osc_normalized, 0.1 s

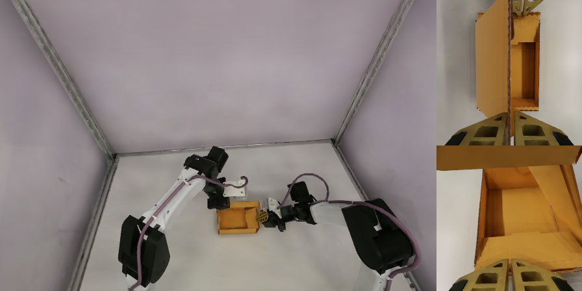R 331 -92 53, 9 88 -47, 99 -10 0, 0. L 350 32 156, -2 -36 -93, -100 4 0, 1. Camera -41 63 884, 68 -2 -73, -7 -100 -3

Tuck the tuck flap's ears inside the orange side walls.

[0.000, 0.000, 0.000, 0.000, 0.000, 0.000, 1.00, 0.032, -0.001, 0.014, 0.000, 0.000, 0.000, 1.00]
